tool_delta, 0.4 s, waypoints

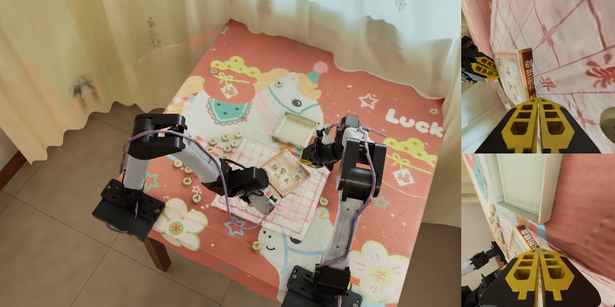R 234 1204 708, -67 71 19, 68 70 -21, 0. L 102 1205 618, 56 72 41, -60 70 -40, 0. Camera 1223, 0 85 52, 100 0 0

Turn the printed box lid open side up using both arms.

R500500500500500501500 L504499500502501498500
